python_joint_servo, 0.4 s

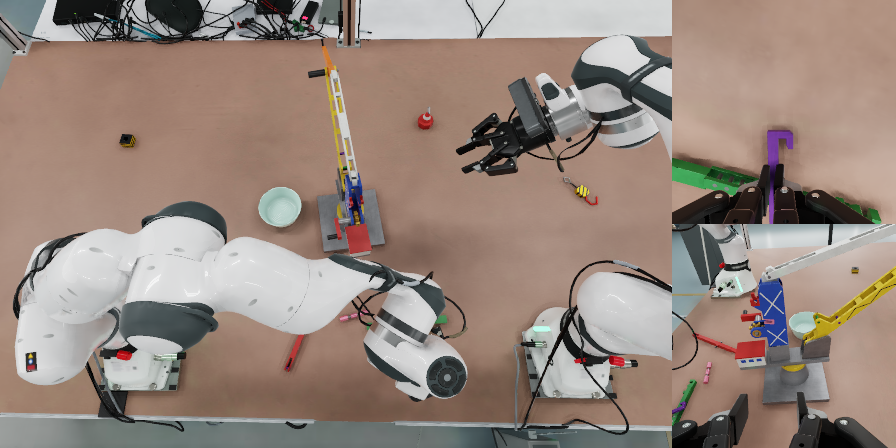R joints -16 -25 27 -150 69 103 -121, 336 -243 304, -14 80 -58, 99 13 -5, 45. L joints -81 46 -18 -92 38 127 40, 0 -149 23, 29 1 -96, -34 94 -9, 8. Camera -124 9 1060, 38 3 -93, 2 -100 -3
right.servo_j([-0.271, -0.433, 0.466, -2.617, 1.212, 1.801, -2.105])
right.gripper.move(0.045)
left.servo_j([-1.421, 0.795, -0.310, -1.612, 0.667, 2.222, 0.694])
left.gripper.move(0.008)

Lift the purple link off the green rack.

right.gripper.move(0.046)
left.servo_j([-1.401, 0.729, -0.333, -1.634, 0.626, 2.179, 0.699])
left.gripper.move(0.000)
